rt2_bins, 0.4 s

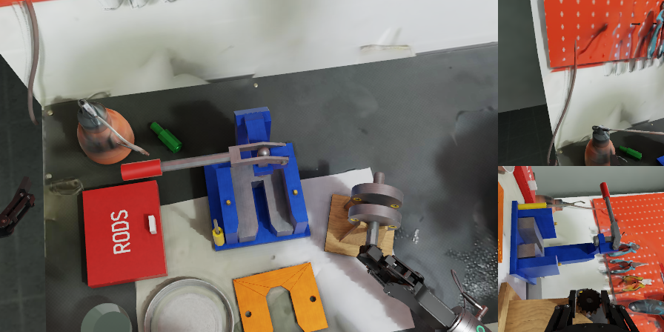R 311 -179 123, 75 64 16, -7 -16 98, 31. L 463 313 225, 92 -29 -27, -30 -95 0, 70. Camera 170 21 918, 36 -6 -93, -15 -99 0

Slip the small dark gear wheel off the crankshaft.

0 111 129 106 122 144 112 185 104 72 121 180 165 67 0
